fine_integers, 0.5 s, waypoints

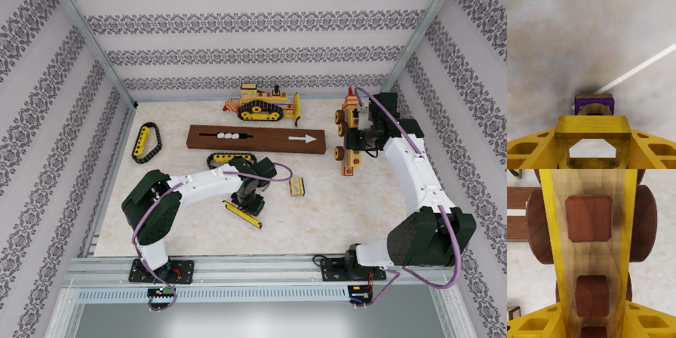R 359 -324 202, 51 -3 -86, -3 -100 2, 31. L 200 24 47, -1 -6 -100, -56 -83 5, 42. Camera -102 2 848, 49 1 -87, -1 -100 -1
35949,-32363,20249,30075,-457,8190,3135,19983,2422,4701,29514,-9015,122,4168

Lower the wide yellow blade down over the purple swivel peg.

35921,-32350,20228,30081,-452,8198,0,20058,2345,4252,29606,-9051,176,0
